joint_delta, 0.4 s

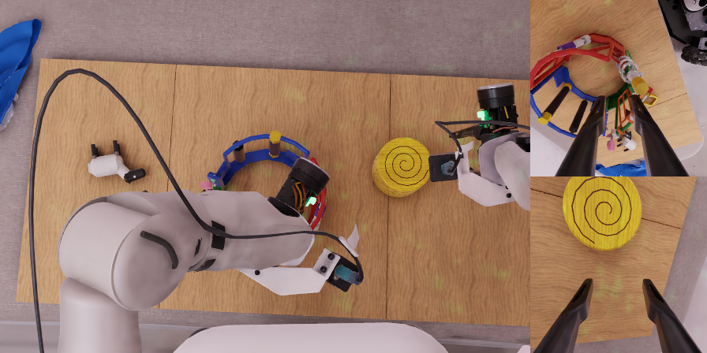R joints -91 -48 128 26 31 31 -12, 333 -223 117, 23 35 -91, 95 11 29, 41. L joints -125 5 -134 -12 -81 -25 28, 218 5 186, 0 -6 -100, -83 55 -4, 23. Camera 141 26 1058, 18 0 -98, -3 -100 0

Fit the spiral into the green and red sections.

R500500500500500500500501 L558555569487215761686501
